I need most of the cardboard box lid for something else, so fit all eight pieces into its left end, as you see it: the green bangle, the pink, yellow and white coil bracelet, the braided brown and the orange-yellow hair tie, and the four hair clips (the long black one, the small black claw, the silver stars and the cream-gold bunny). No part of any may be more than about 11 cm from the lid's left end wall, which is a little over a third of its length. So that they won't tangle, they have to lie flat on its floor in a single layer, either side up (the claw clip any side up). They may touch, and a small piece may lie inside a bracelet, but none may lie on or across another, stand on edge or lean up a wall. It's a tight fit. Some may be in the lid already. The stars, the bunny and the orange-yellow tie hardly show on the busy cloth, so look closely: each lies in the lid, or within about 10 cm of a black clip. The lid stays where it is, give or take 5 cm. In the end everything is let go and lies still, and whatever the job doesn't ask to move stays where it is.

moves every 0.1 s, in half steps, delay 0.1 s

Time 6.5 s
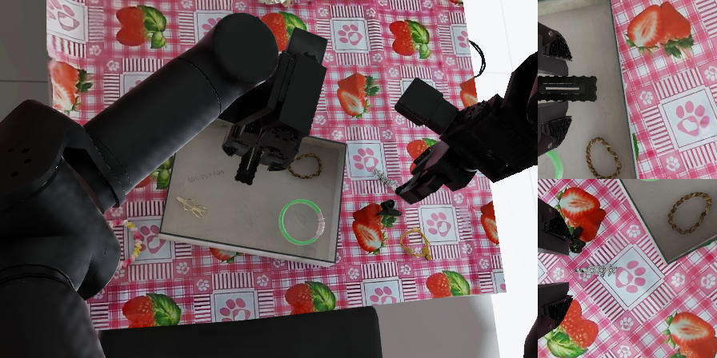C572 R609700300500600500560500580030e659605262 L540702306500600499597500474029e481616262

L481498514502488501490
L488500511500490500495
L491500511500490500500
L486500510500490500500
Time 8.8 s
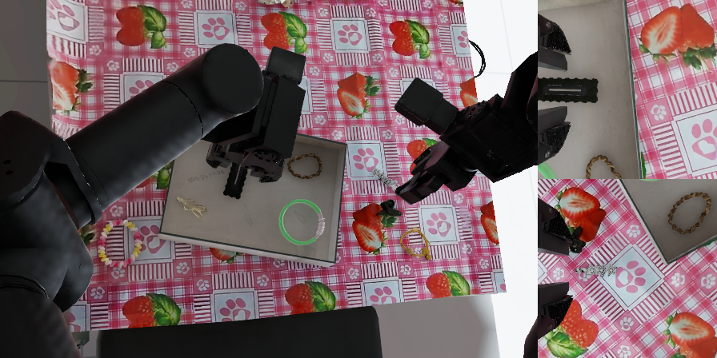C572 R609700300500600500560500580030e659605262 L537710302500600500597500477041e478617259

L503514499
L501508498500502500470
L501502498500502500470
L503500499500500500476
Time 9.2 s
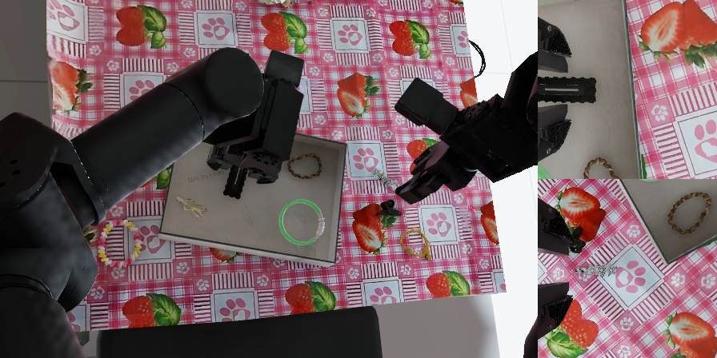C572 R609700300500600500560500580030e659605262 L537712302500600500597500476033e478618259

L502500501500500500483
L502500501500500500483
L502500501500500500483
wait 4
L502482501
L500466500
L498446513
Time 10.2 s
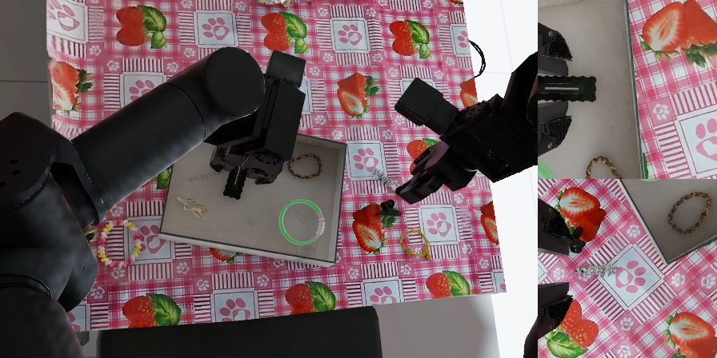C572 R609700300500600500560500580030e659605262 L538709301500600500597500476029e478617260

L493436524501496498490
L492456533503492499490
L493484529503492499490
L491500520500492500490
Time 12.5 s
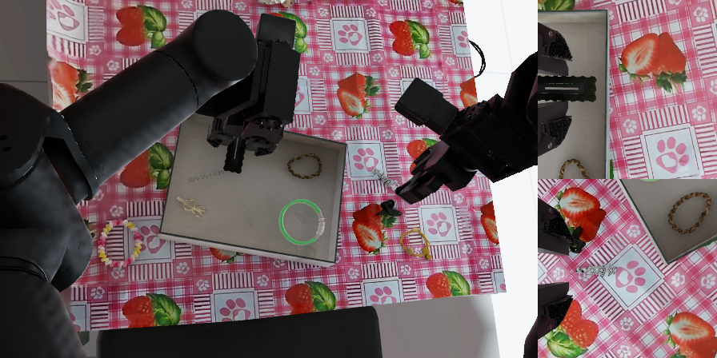C572 R609700300500600500560500580030e659605262 L535706311500600501599500487029e478613264

L499516497
L499512497
L499514497
L499518497
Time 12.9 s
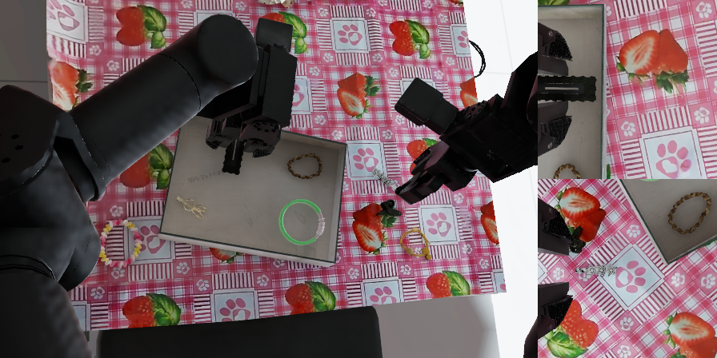C572 R609700300500600500560500580030e659605262 L535708311500600501599500487029e479614264

L499516497
L499514497
L500514500
L500510500500498500514
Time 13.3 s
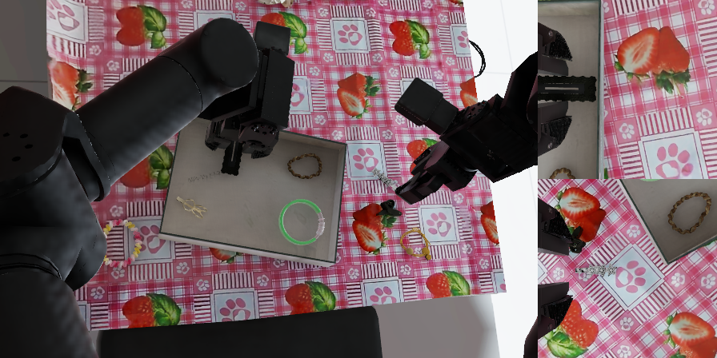C572 R609700300500600500560500580030e659605262 L535711311500600501599500487029e480614264

L498504499500500500508
L498500499500500500506
hold
hold
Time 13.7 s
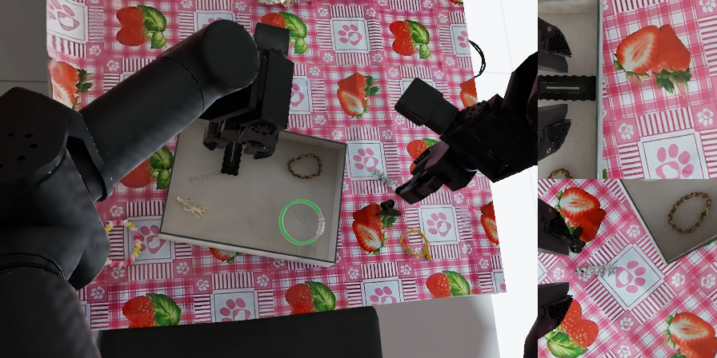C572 R609700300500600500560500580030e658605262 L535712311500600501599500487036e480614264

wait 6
R498504503 L500490500
R496510507 L500478500
R493516507 L498454496
R491520506e495484518 L494434494
R491518506e496478524 L494434494
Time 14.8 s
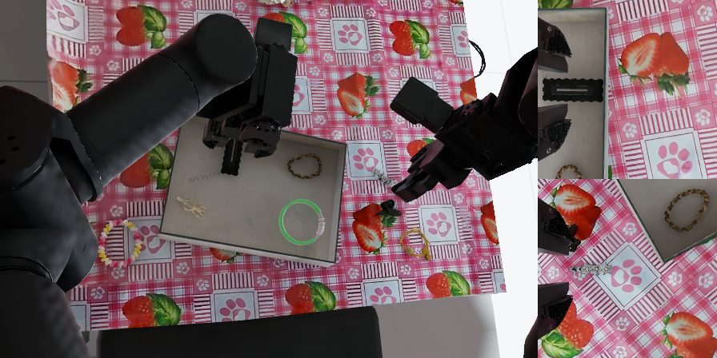C572 R607702301500600500560500580030e657605263 L534705310500600500599500487036e477614263

R499522512 L481460478
R497528512 L465482462500502500500
R491532506500498500500 L454498447
R495532504e489496512 L456500447
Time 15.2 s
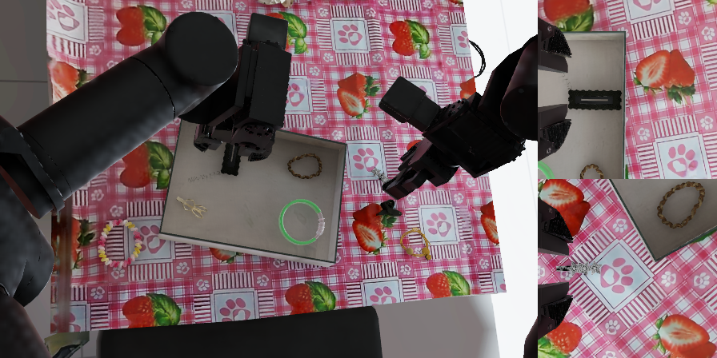C572 R605707303500600500559500580030e655604267 L529698305500600501599500487036e468613259

R499532502e491494513 L455502445498502499500e439486466
R502532501 L454504447e439480469
R503526499 L451504448500504500495
R501520498 L452502449500504500495
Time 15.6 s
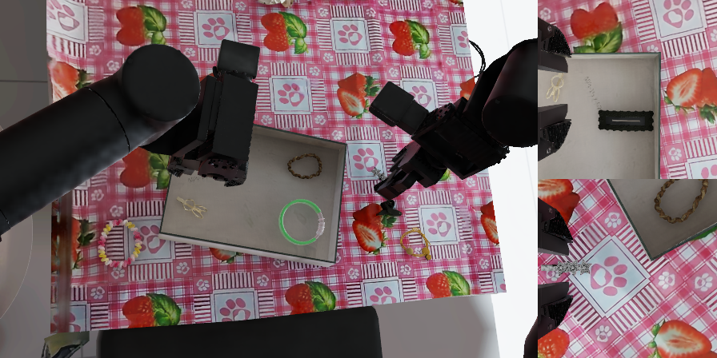C572 R605713304500600500559500581030e653604269 L519698294501600501599500485035e455611251

R502514497500500500479 L455504445500504500494
R501508496500500500479 L454504447
R501504496498500499483e500490507 L454504447
R502502497498500499494e502488508 L454502447499502502500
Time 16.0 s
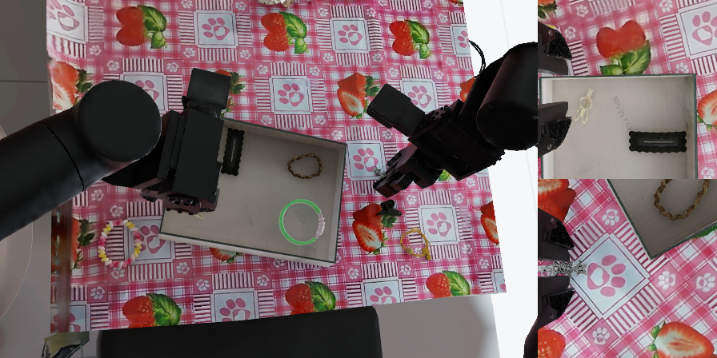C572 R605714304500600500559500581015e653604269 L509699283500600501599500484030e446608242

R502502497500500500494 L455502448
R502502497500500500494 L456502447
R502502497 L472502467
L476502472500502500495
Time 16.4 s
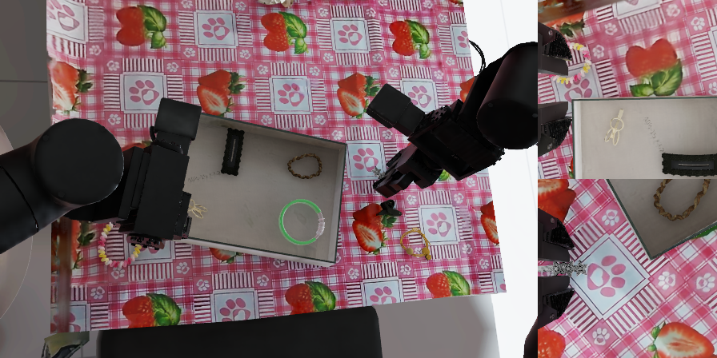C572 R605714304500600501559500581015e653603270 L501699274499600500599501483030e439603234

L476502472501502498495
L469502467
L483502479
Re500488507 L488500485
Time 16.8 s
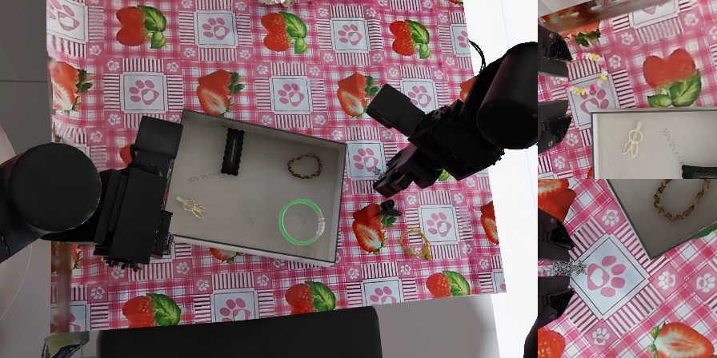C572 R605714304500600501559500581015e653603270 L497699269500600501598500482026e436601230

Re501488510 L488500485500502500500
L484502484
L488502485
L490502486
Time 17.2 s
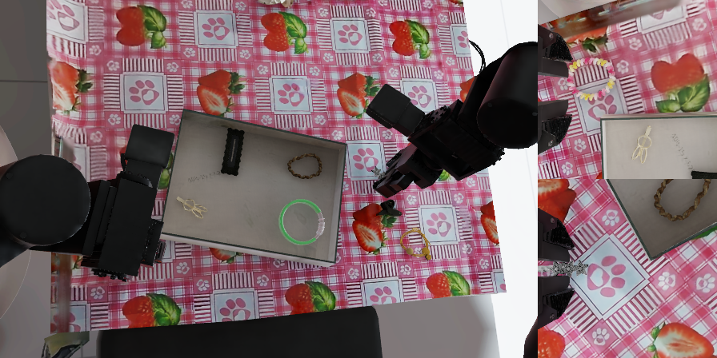C572 R605714304500600501559500581015e653602271 L494700267500600501598500481026e434599228

L492500487
L489500488
L491502489
L496502492
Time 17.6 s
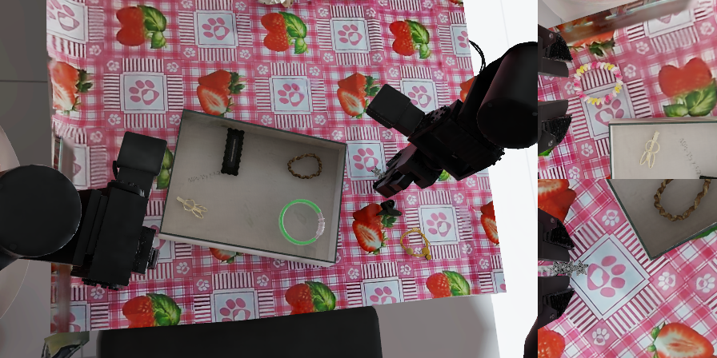C572 R605714304500600501559500581015e653602271 L492700264500600501598500481026e433597226

hold
hold
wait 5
R501482498
R501464498
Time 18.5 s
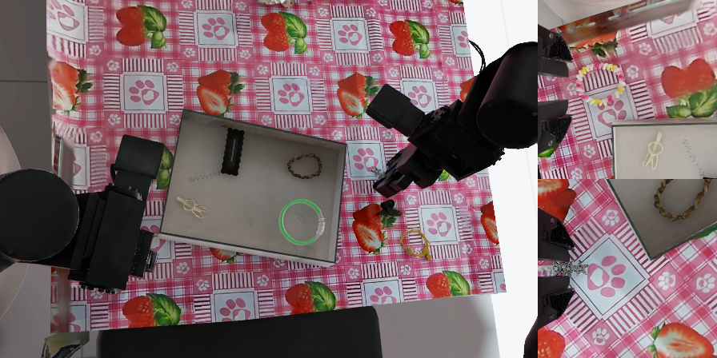C572 R605714303500600500559500581015e653601271 L492700264500600501598500481026e432597225

R486436503
R472418505502502501490
R450438503502514504490
R437464501503526502490
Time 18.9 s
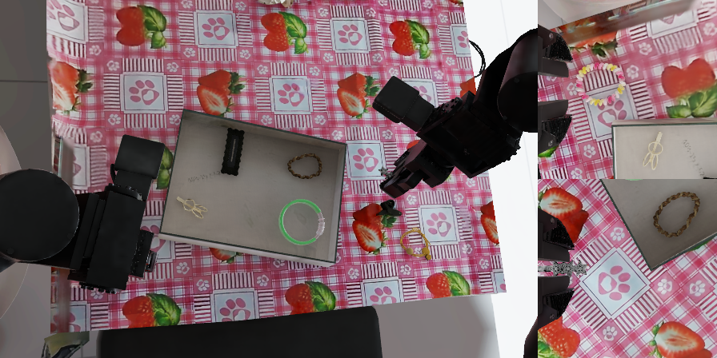C572 R602703302501600499561500579015e654599271 L492700264500600501598500481026e432597225

R431490492500528500490e468516515
R431500492499524502490e466512515
R436502495500522500490
R432502493500524500490
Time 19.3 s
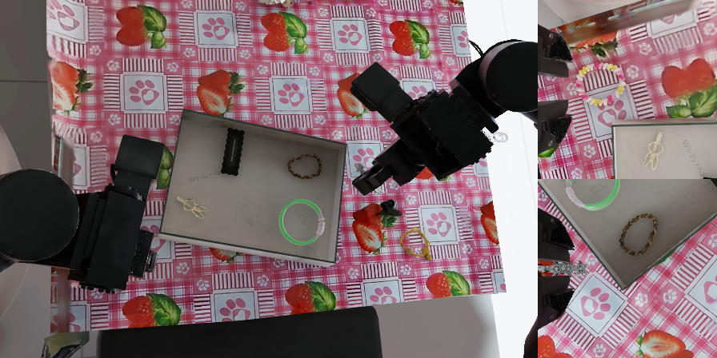C572 R587700300500600500575500566015e647603273 L492700264500600501598500481026e432597225

R431506488500524500490
R434506487500524500490
R432504486500524500490
R432502486500524500490
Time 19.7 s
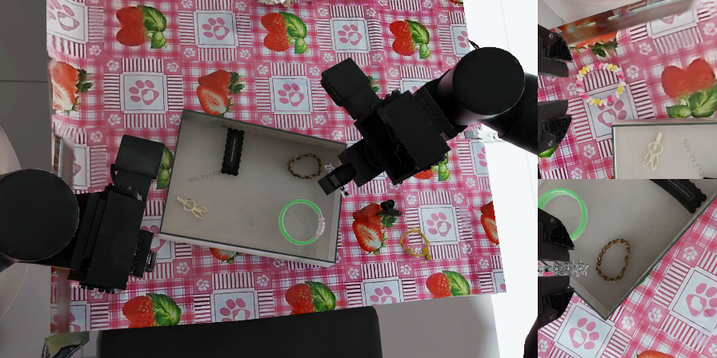C572 R574701298500600501584500554015e641608274 L492700264500600501598500481026e432597225

R432502486499524502490
R431502488499524502490
R431502488498524499490
R430502486498524499490
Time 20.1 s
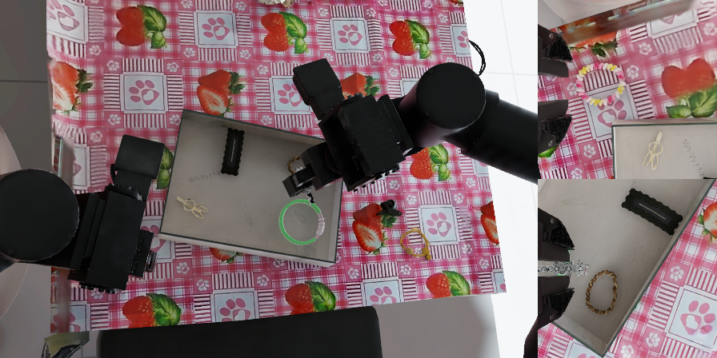C572 R561701296500600501592500539015e633613273 L492700264500600501598500481026e432597225

R431502488499524502490
R433502489499524502490
R460500492500516500490e474496509
R464500493500514500490e478490514
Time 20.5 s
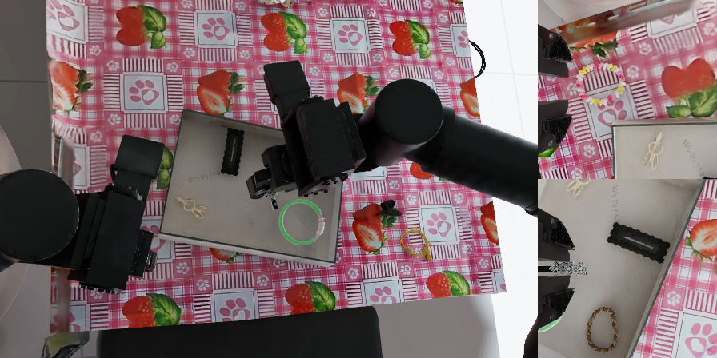C572 R547702293499600500597501524015e624617272 L492700264500600501598500481026e432597225

R467500499501514498490
R457498493500512500490
R479500495498508499490
R483502496498508499490
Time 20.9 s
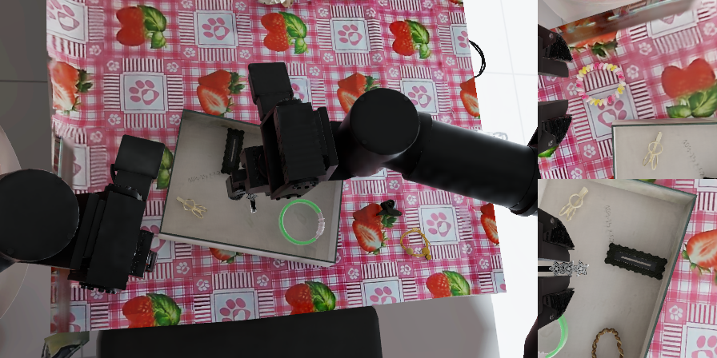C572 R539702292499600500599501516015e619617273 L492700264500600501598500481026e432597225

R483500500498510499490e486484517
R478498497500508500490e484480520
R488498504503506499490
R487500498
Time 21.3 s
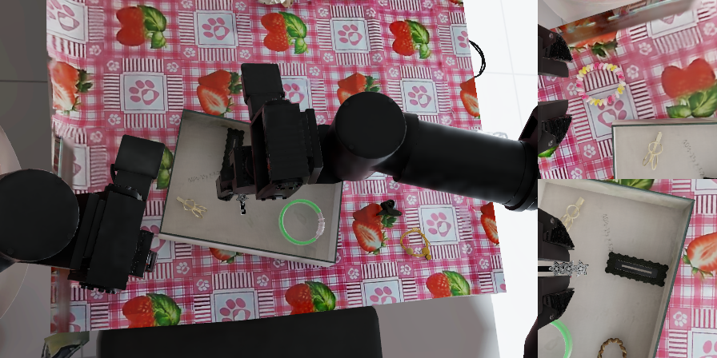C572 R536702292500600500600500510015e616616275 L492700264500600501598500481026e432597225

R483498496500504500490
R483500496498506499490e484486513
R489502498498506499490e487482515
R496500507
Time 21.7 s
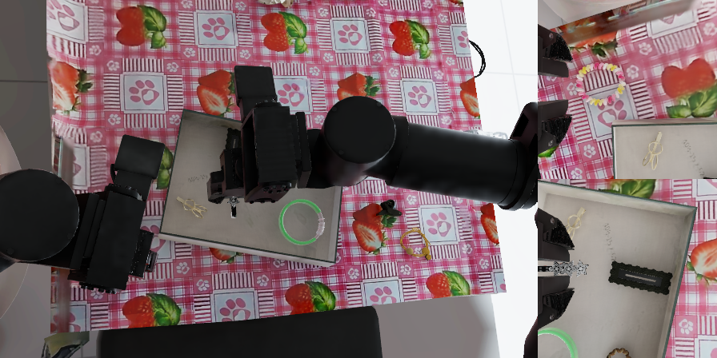C572 R533702290499600499600501507015e614615275 L492700264500600501598500481026e432597225

R499498504
hold
hold
hold
hold
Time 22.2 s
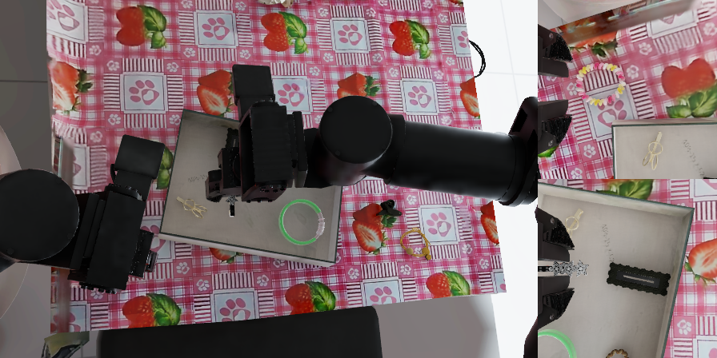C572 R533703291500600500600500507015e613614276 L492700264500600501598500481026e432597225

hold
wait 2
R501508503
R501516506
R501526506
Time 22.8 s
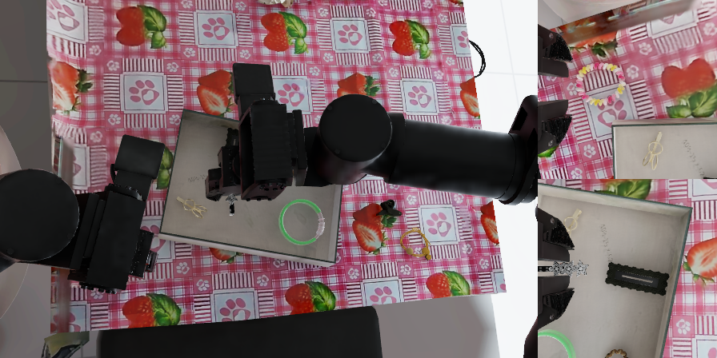C572 R533704291500600500600500506015e613614276 L492700264500600501598500481026e432597225

R501530503
R501528498e489496505
R502524497e492494504
R503518502
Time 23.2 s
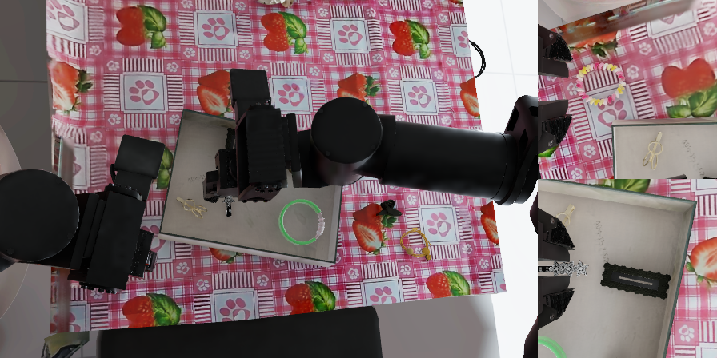C572 R533709291500600499600500506015e611614276 L492700264500600501598500481026e432597225

R502516504
R502514501
R503512502
R504512505
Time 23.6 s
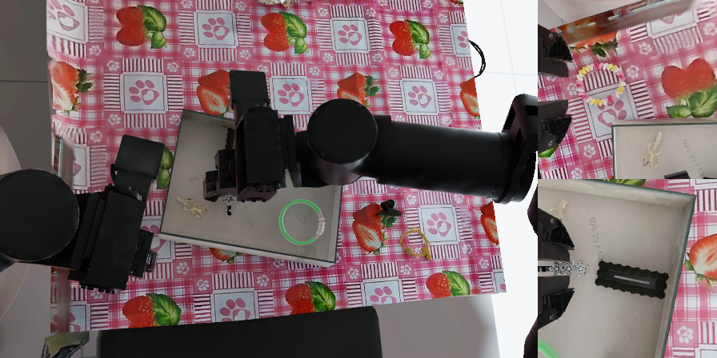C572 R533711292500600500600500506015e610613277 L492700264500600501598500481026e432597225

R504510505
R502506504501498498514
R500502500500498500509
R500500500500498500507
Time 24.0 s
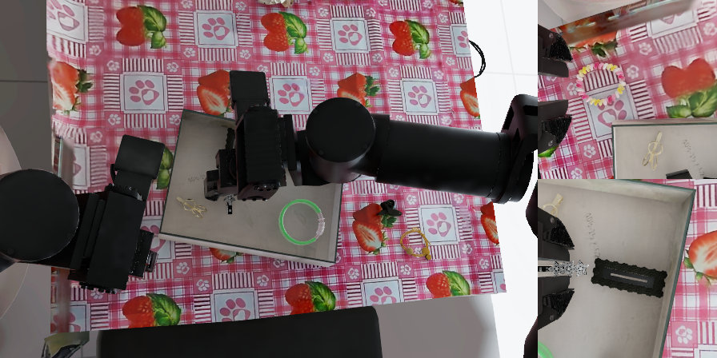C572 R533712293500600500600500507019e609614276 L492700264500600501598500481026e432597225

hold
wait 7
R500490500 L502504504
R500478500 L506506506
R501452498 L511510509
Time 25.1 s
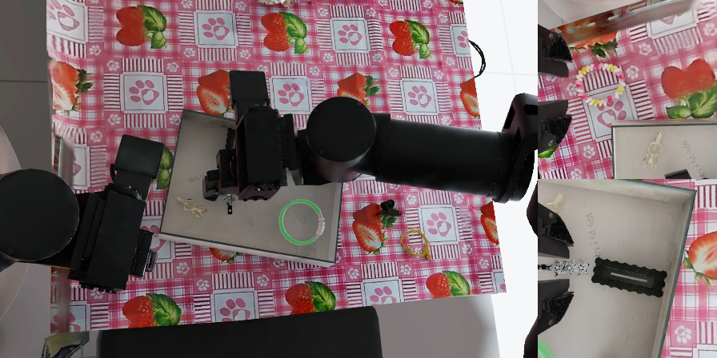C572 R534711293500600500600500507023e610613277 L492700264500600501598500481026e433597226

R504432498 L512512511
R503428499 L509512511
R524452497504484505500 L511514512
R546476492506470506500 L514516514
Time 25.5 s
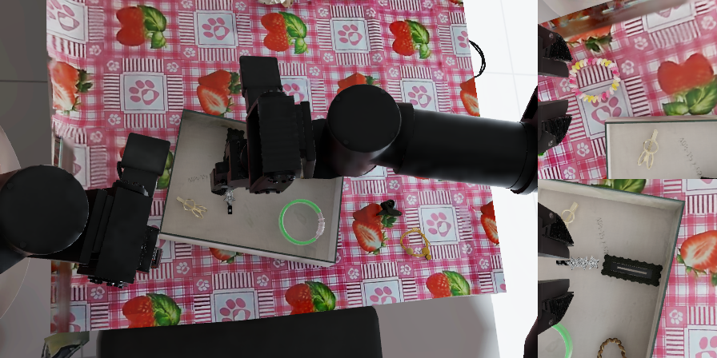C572 R536699293499600501599501511023e618609279 L494703266500600500598500482026e435600228

R566494491506468506500 L516518516
R564498487506468506500e567468509 L514518514
R568500488507470504500e564468505 L513520513
R567500490505468503500 L512522511
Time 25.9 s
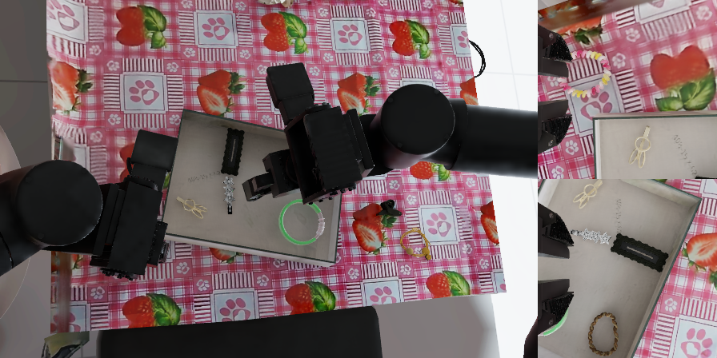C572 R550698292495600505594503533023e631604280 L497707268500600500598500481026e437603230

R565500489504468505500 L509524508
R567500490506468506500 L506526506
R568500488504470505500 L503524502
R567500487504470505500 L503522499
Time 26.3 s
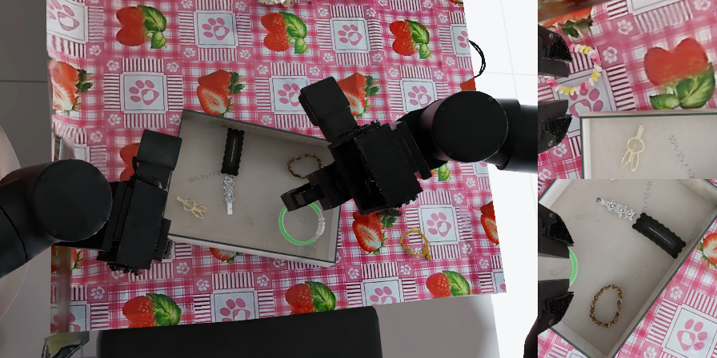C572 R564699291490599507585505553023e644598278 L498711269500600501598500481026e439606231

R565498489505470503500e557482476 L503520499
R567500487505470503500e558484471 L503518499
R562500486503470507500 L503510499498500499475
R565500486504470505500 L503504499498500499475
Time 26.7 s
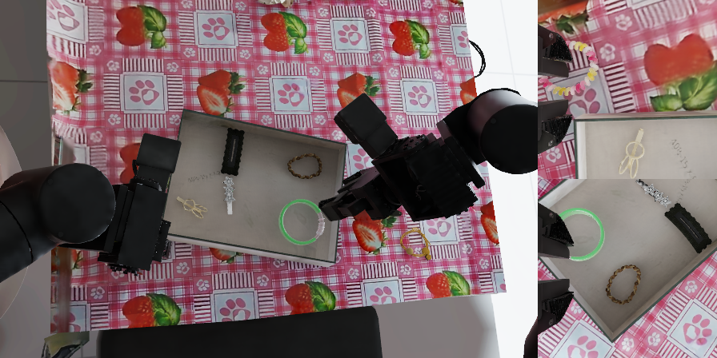C572 R576699290485599509573505568023e654594274 L498714269500600501598500481022e440607231

R565498489507470504500 L503500499500500500482
R563498485504470505500 L503500502500500500492
R566500484504470505500 L503500502500500500492
R565500486504470505500 L502500501500500500492
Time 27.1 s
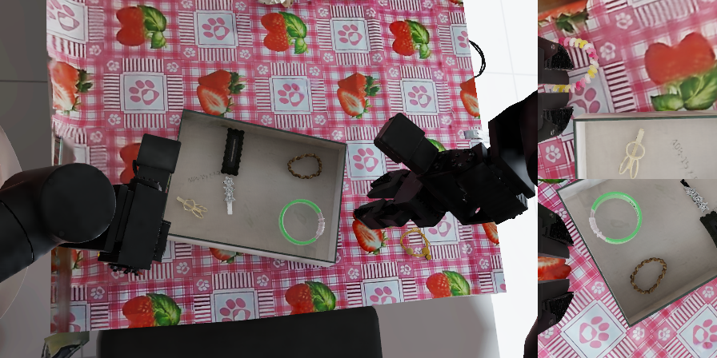C572 R590699289480598509556504583023e665588267 L498715269500600500598500481009e441607231

R564500483504470505500
R563500485504470505500
R536500486501484503500
R531500487501486503500e523492465
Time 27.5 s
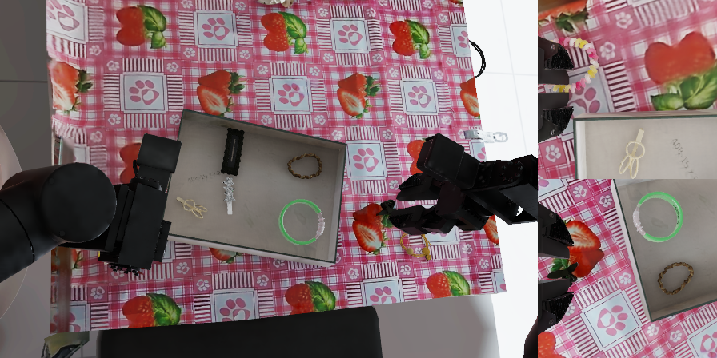C572 R603699288476597508538502592023e674582258 L498715269500600500598500481009e441607231

R530498491501480506500e525490459
R539502488502484504500
R518502488501490503500
R514502486498492503500
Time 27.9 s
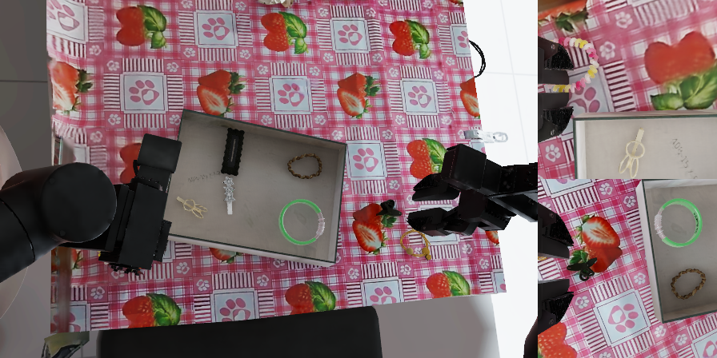C572 R610699288473596507528500596023e678580252 L498715269500600500598500481009e441607231

R514500493501490503500
R521500495502492501500
R516500494501492503500
R512500496501494503500
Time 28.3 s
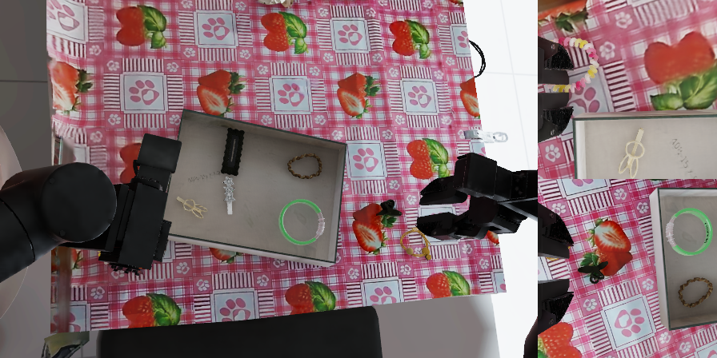C572 R614699286471595506520500598023e680578248 L498715269500600500598500481009e441607231

R514502497502494501500
R512502496502494501500
R513502495499494502500
R507500497
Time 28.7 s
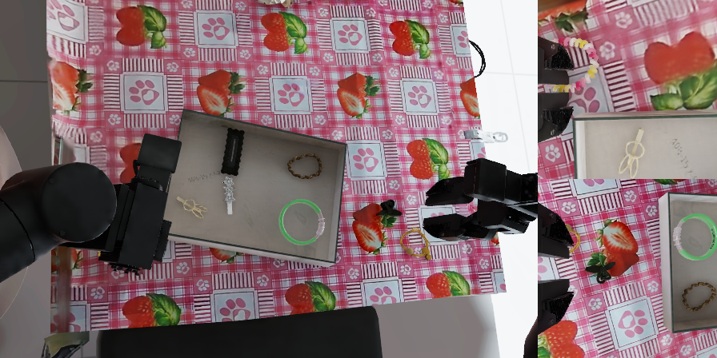C572 R616699286470595506517499599023e681578246 L498715269500600500598500481009e441607231

hold
hold
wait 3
L500480500
L500462500
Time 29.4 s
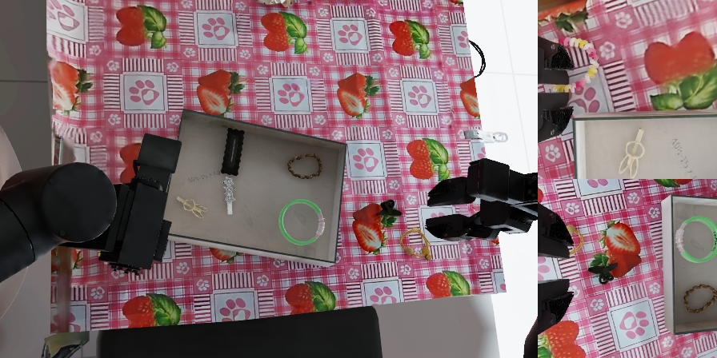C572 R617699286470595505516500599023e682577245 L498714269500600500598500481009e440607232

L504440512
L507426522500504500492
L511446527501518498492
L511472527503532499492
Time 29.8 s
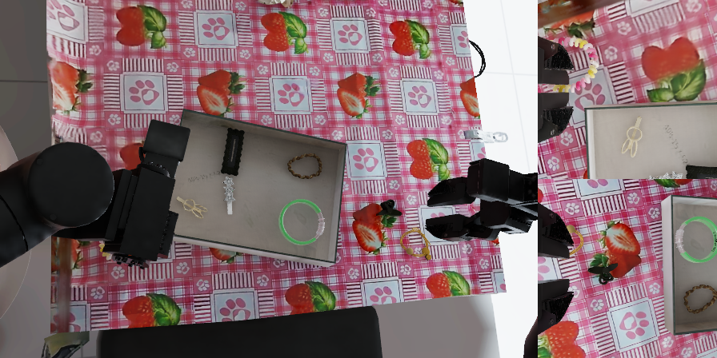C572 R617699286469595505516500599023e682577245 L500702271500600499597500476009e440604234

L512490525502538501492
L515494527500538500492
L515498532500536500492
L515500534500538500492
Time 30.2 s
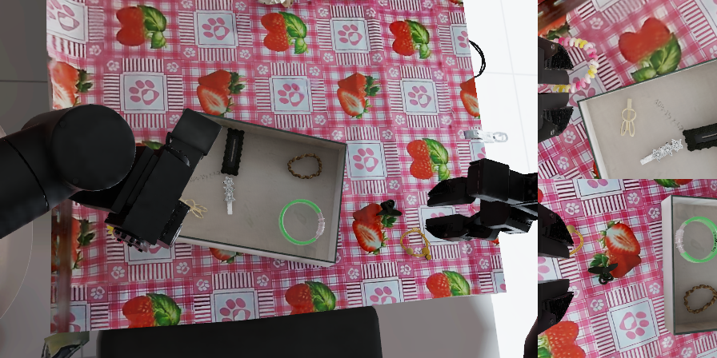C572 R617699286469595505516500599023e682577245 L502701275500600499589500454009e443604241

L517500536502538501492
L517500536502538501492
L518500534500538500492
L517502536500536500492
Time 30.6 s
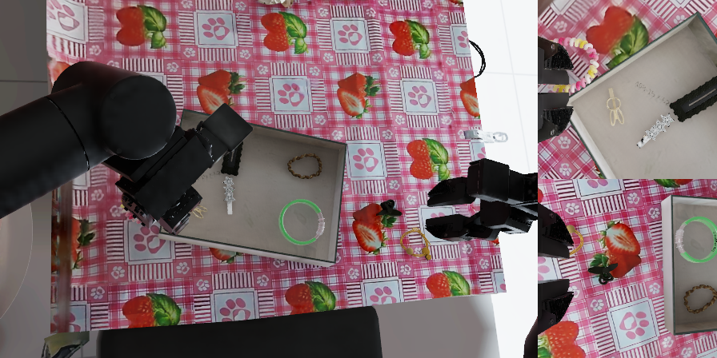C572 R617699286469595505516500599023e682577245 L506701282500600499571499429009e450605251

L517502536502536501492
L515500534502538501492e521464551
L518500534502540501492e518452556
L513498538503540502492
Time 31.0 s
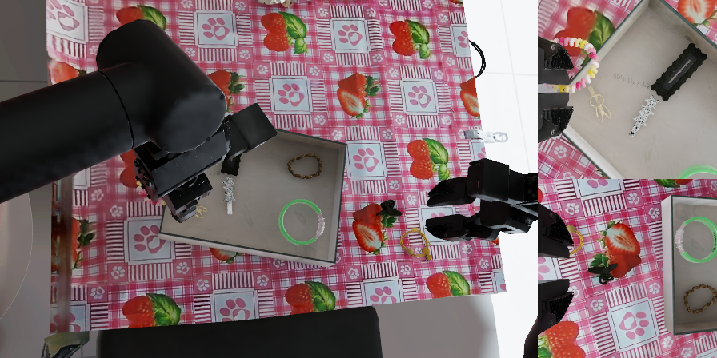C572 R617699286469595505516500599023e682577245 L510702288501600499553498415009e455602258

L513500535502538501492
L514502533502538501492
L513502535503538502492
L515502532502540501492
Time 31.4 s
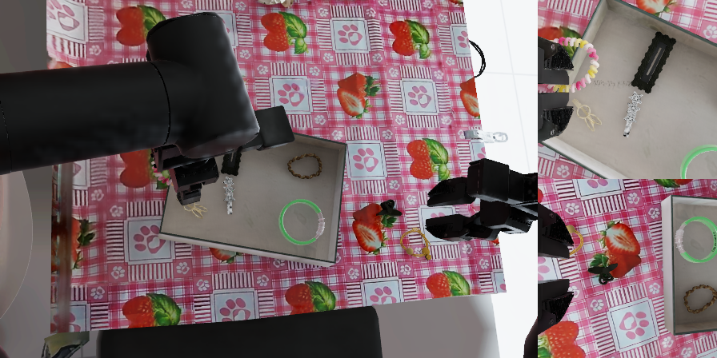C572 R617699286469595505516500599023e682577245 L514702295501600499528499404009e459593267

L512500532502540501492e529456536
L511500534501538503492
L502500523501522503492
L504502519502520501492
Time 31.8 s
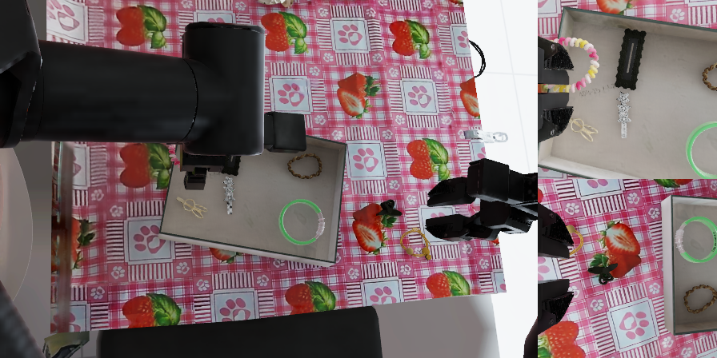C572 R617699286469595505516500599023e682577245 L517702300501600499503499400009e464586274

L505504518502522501492
L507502522502522501492
L501500513499512502492
L502500511499512502492
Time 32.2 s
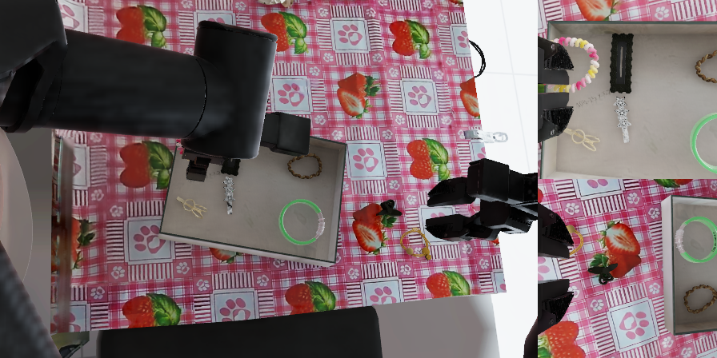C572 R617699286469595505516500599023e682577245 L519703303501600500489500401009e467583276

L505500513500514500492
L505500513502516501492
L503502514502516501492
L505502513500514500492
